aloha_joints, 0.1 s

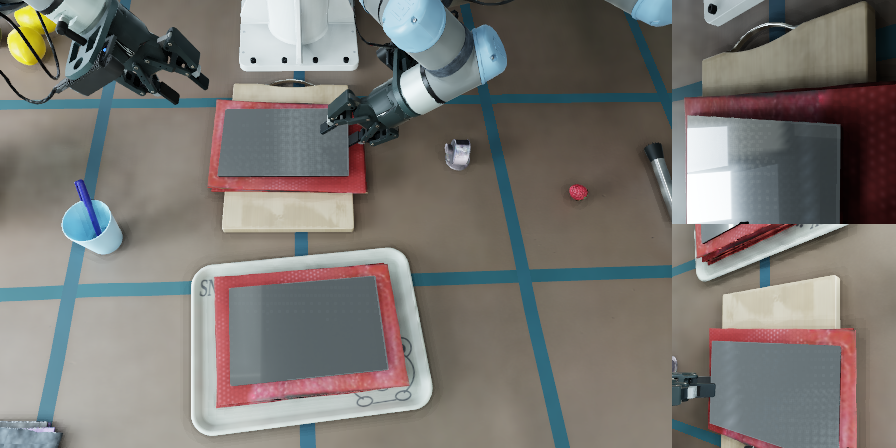R joints 31 -85 118 -47 117 84, 324 -178 179, 4 56 -83, -5 -83 -56, 65. L joints -26 -129 -95 45 -243 273, 334 66 62, -5 -69 -73, 5 73 -69, 61. Camera 850 2 799, -41 7 -91, 6 100 5
[-0.451, -2.253, -1.662, 0.790, -4.242, 4.761, 0.69, 0.541, -1.485, 2.062, -0.822, 2.037, 1.474, 0.74]

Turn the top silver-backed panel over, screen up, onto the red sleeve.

[-0.453, -2.251, -1.662, 0.812, -4.239, 4.769, 0.69, 0.516, -1.435, 2.075, -1.039, 2.008, 1.418, 0.74]
